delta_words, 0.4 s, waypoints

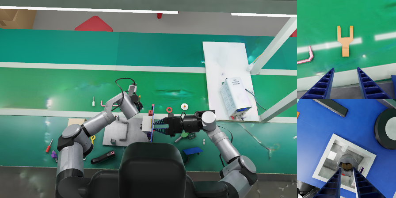R 44 1068 322, -93 35 7, 12 47 -87, 25. L -74 1153 477, 8 91 42, 99 -1 -16, 45. Camera 1227, 1 91 41, 100 -1 0

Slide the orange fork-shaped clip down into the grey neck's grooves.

R left 11 down 4 tipaway 0 close 1 L up 1 tipaway 0 open 1
